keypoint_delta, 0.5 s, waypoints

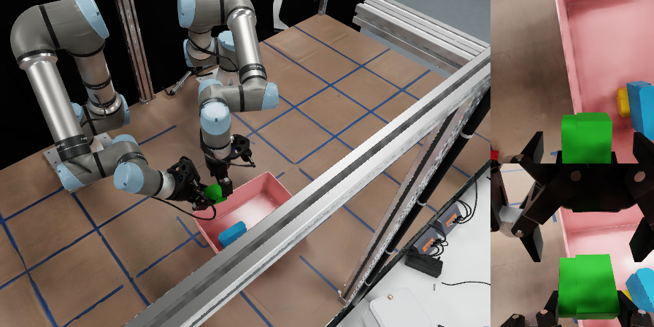R -102 1013 701, 64 71 30, 44 -1 -90, 56. L -68 986 718, 0 100 1, 44 1 -90, 87. Camera 1172, 1 77 64, 100 -1 0

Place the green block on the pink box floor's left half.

R500500500509500481491500518 L499531500499500503503500495
